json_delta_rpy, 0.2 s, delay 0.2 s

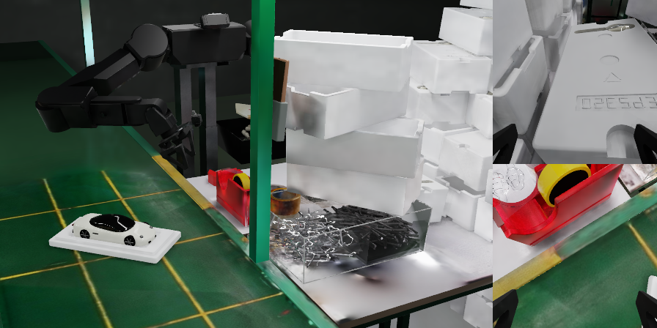R 352 -189 178, 24 47 -85, 86 -51 -4, 98. L 385 427 141, 94 13 -33, 14 -99 1, 99. Camera 1963 -721 793, -86 38 -35, 41 91 0

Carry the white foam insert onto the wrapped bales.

{"right": {"position": {"x": 0.3, "y": 0.0, "z": 0.3}, "grip": 1.00}, "left": {"position": {"x": -0.3, "y": -0.2, "z": 4.2}, "rotation": {"roll": 0.0, "pitch": -0.1, "yaw": 0.0}}}
